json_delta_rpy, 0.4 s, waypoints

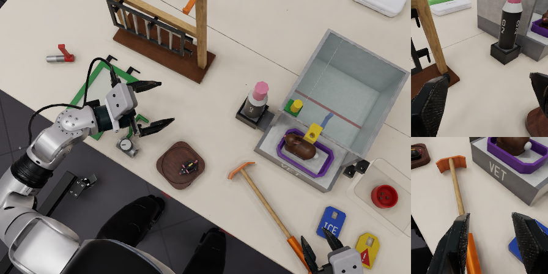R 242 -223 92, 55 70 -46, 77 -63 -3, 41. L 312 168 118, 77 -59 -24, -61 -80 0, 76. Camera 145 -36 849, 20 12 -97, 52 -85 0

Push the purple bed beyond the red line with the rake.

{"right": {"position": {"x": -23.0, "y": -7.3, "z": -16.8}, "rotation": {"roll": 0.9, "pitch": -1.8, "yaw": 8.6}, "grip": 0.52}}
